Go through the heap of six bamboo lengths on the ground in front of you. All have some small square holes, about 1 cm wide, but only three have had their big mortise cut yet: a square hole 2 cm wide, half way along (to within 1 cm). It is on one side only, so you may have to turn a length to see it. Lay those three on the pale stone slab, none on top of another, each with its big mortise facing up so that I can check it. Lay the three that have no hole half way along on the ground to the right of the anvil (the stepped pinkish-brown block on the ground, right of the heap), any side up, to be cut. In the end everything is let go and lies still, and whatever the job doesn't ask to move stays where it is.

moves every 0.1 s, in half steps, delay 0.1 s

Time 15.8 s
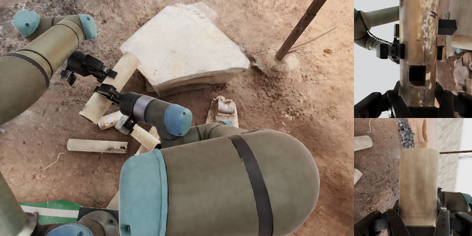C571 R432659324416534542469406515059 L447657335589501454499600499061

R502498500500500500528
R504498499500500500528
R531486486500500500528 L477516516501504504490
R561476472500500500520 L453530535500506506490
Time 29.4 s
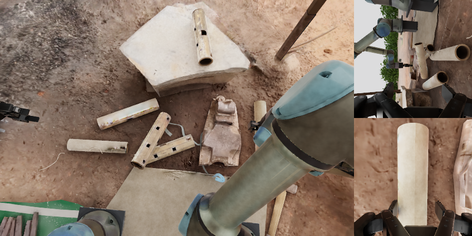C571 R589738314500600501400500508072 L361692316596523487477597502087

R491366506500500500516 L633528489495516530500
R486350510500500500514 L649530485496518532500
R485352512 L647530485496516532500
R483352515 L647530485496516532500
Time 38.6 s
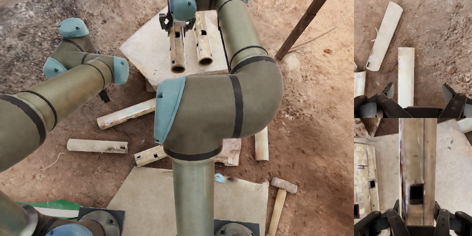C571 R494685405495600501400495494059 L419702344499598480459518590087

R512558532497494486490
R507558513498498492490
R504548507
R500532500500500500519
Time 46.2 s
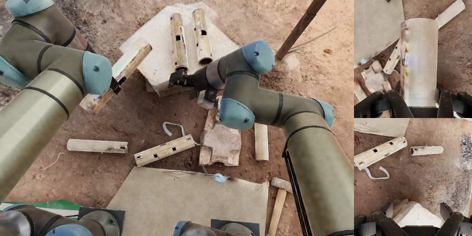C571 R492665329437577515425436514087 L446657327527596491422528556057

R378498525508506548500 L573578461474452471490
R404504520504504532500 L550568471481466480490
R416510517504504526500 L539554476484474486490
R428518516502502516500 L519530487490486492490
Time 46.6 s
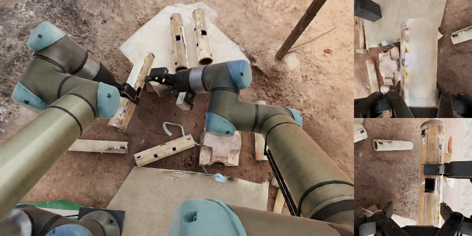C571 R471664334419556521446417513087 L458669320546588488416547527057

R430526516501502512500 L511516493495494497490
R442528515 L502504500
R450526513
R475514506500498500460
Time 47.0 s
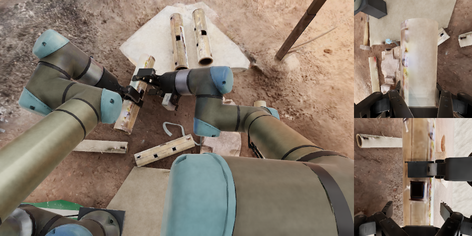C571 R460668337416550522452413513087 L460671319548587488416550521057

R490506502500498500460
R502500500500500500460
R500498502500500500460
R500498500500500500460
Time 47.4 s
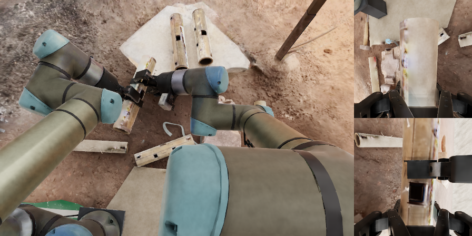C571 R458670337416550521452413513058 L460672319548587488416550521057

R500498500500500500460
R500498500502500500460
hold
hold
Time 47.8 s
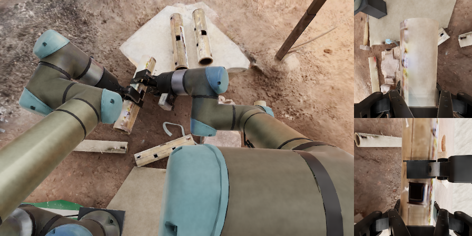C571 R458670337416550522451414513057 L460672319548587488416550521057

hold
hold
L500498498500500500531
L498496499500500500531
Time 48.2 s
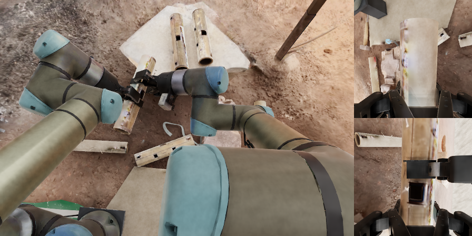C571 R458670337416550522451414513057 L460672319548587488416550521057

R514524507499498496490 L481468505500500500531
R528550513500498492490 L466442511500500500524
R534560553497492472490 L428422533502496501512
R529550588495488456490 L404428545500494502500
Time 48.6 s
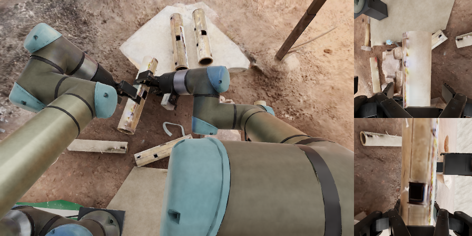C571 R461675339418553520448415512056 L456666320548587487416550521087

R519528625495482441490 L378450564501490504500
R517526632494482437490 L375472569501488504500
R513516641495482433490 L372496574501486506500
R513516641495482431490 L372502574501484506500
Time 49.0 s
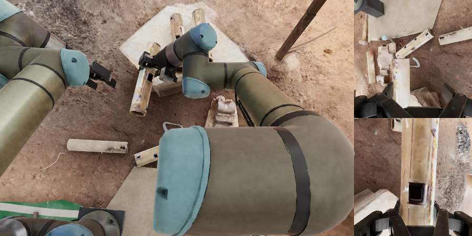C571 R464680360440579511421439508056 L435658331547588491414548516087

R513516639495482433490 L373506576501484506500
R513518639493480434490 L371506576501484504500
R512522627493482440490 L373504576501486504500
R511524615494484446490 L374506573499486504500
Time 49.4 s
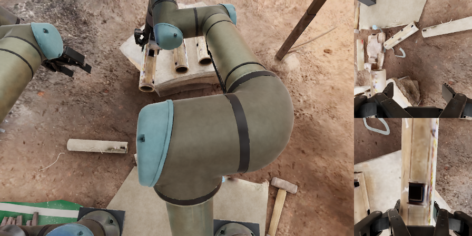C571 R467682386477597504403477499056 L413659345545589496411545508087

R510532588495488458490 L388504564500486506500
R508536572497490464490 L401506556499488504500
R506550546498494476490 L424504542501492504500
R503558534498496484490 L439504536500494502500
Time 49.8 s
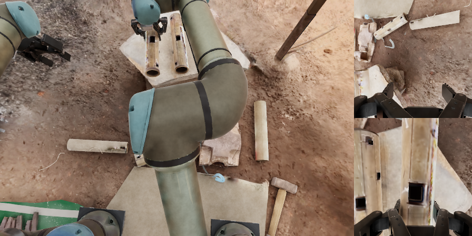C571 R468686402503600501400503492056 L394660356542591499409543501087

R503558514498498492490 L468500519
R502548508 L484500508
R501532498500500498519
R500522498500500500519
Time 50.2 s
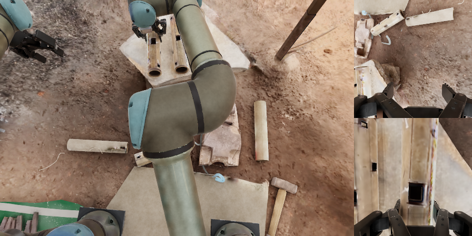C571 R468694405508600500401508490056 L388660359542591500409542500087

R501512498500500500519
R500508500500500500512
hold
hold
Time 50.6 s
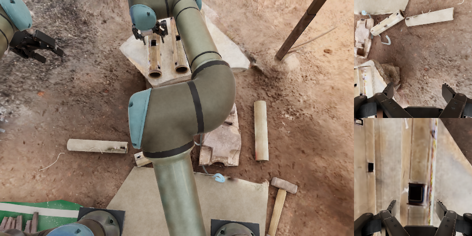C571 R468696405508600500401508490075 L388660359542591500409542499087

R502504500
R502504500
R502504500
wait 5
R496462499
R491424496
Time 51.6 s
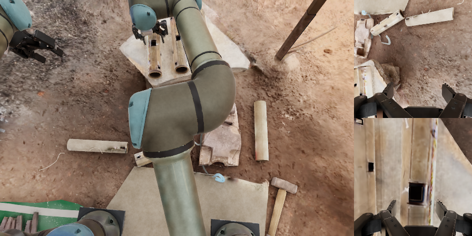C571 R469696405508600500401508490075 L388660359542591500409542499087

R472392464500488502512
R452384434501476504512
R433418391501462504511
R426448379503458505500
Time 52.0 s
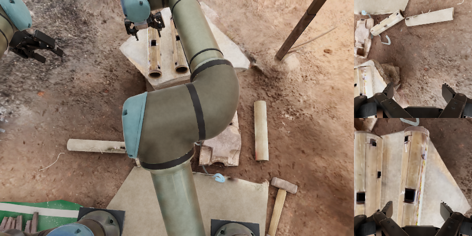C571 R464681397507600500402507481087 L388660359542591500409542499087

R422478363503456505500
R422478363501456506500
R422484363501456506500
R422486363501456506500
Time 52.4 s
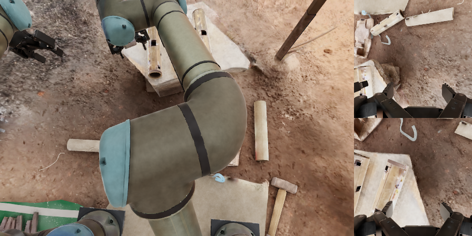C571 R450677373504600502410504456087 L388660359542591500409542499087

R422490363501456506500
R422492363501456506500
R422494363501456506500
R422496363501456506500
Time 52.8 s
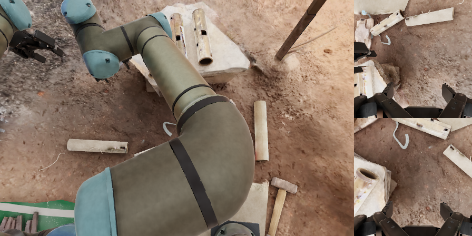C571 R437676348500600503425502433087 L388660359542591500409542499087

R422506363501454506500
R424514363501452506500
R425532368502450508500
R428546372502450508500
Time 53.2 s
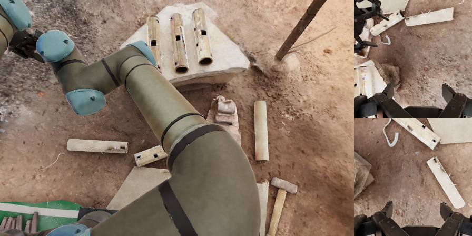C571 R423679324496600503448500415087 L388660359542591500409542499087

R436578388502450508500
R444598403501450506500
R456624425501454506500
R463634435501458504500
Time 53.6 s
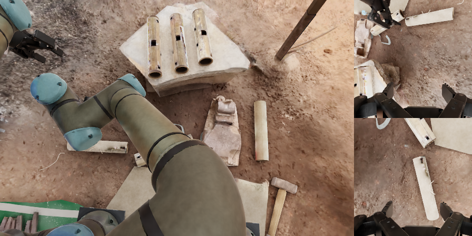C571 R412693305491600502476499403087 L388660359542591500409542499087

R472628454501468504500
R475618465500476502500
R483590482500488502500
R487574491
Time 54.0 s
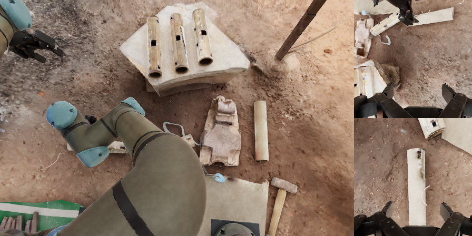C571 R407716297488599500495500400087 L388660359542591500409542499087

R493536498
R495516497
R496496499
R496496499
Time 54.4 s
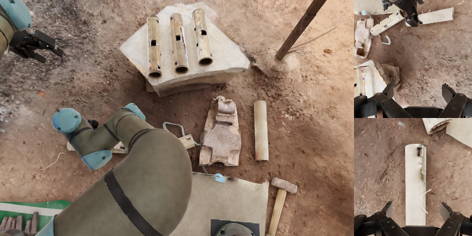C571 R407723296488599500496500400087 L388660359542591500409542499087

R498496500
hold
hold
hold
hold
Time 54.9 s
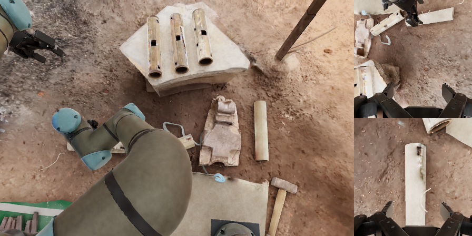C571 R406723296488599500496500400087 L388660359542591500409542499087

hold
R496526501
R494552501
R492570502
R494564501
R494558500
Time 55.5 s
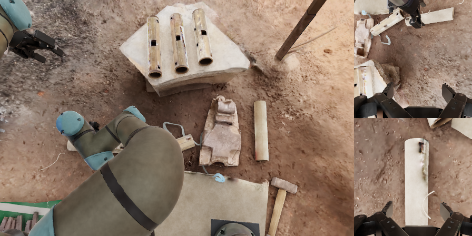C571 R405730296488599501496500400087 L388660359542591500409542499087

R494556500
R496552499
R496548499
R500528498500500500460
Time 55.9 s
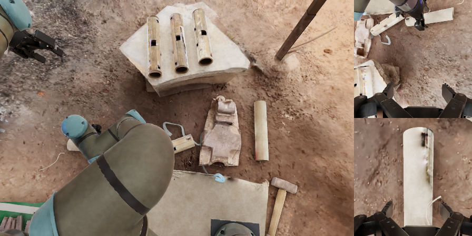C571 R404739296488599501496500400087 L388660359542591500409542499087

R500510498500500500460
R502500500500500500460
R500500500
R500500500500500500516
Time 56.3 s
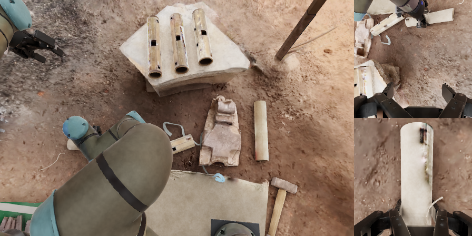C571 R403740296487599501496500400053 L388660359542591500409542499087

R502498500500500500519
R504500499500500500519
R502498500500500500507
hold
